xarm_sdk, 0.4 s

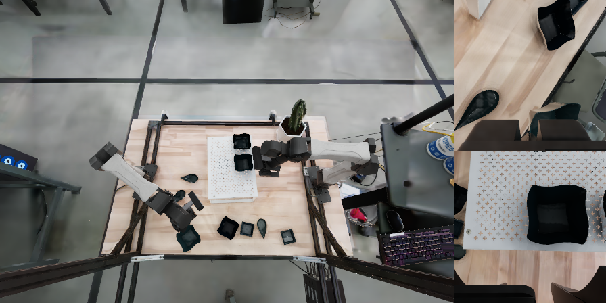R 27 -161 189, -5 43 -90, 100 9 -1, 63. L -244 218 126, -29 -32 -90, -71 -56 43, 0. Camera -252 24 1051, 39 0 -92, 2 -100 0
right.set_servo_cartesian([27.5, -160.7, 189.0, -179.3, -25.8, 94.7])
right.set_gripper_position(725)
left.set_servo_cartesian([-244.4, 218.0, 126.3, 154.5, -3.7, -49.9])
left.set_gripper_position(2)

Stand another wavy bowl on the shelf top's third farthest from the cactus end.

right.set_servo_cartesian([-23.6, -187.3, 178.9, -178.9, -26.8, 93.9])
right.set_gripper_position(802)
left.set_servo_cartesian([-220.9, 175.0, 151.0, 155.5, -3.4, -39.4])
left.set_gripper_position(0)
